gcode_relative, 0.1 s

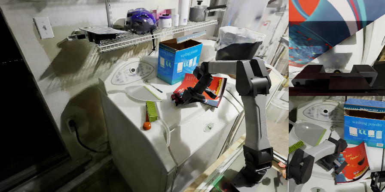R 424 -53 26, 19 41 -89, -92 39 -2, 25. Camera 4 538 547, 66 -50 -57, -60 -80 0

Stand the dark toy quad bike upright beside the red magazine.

G91 G1 X0.2 Y-0.2 Z-0.5 A-0.1 B0.2 C-0.1 S14.3
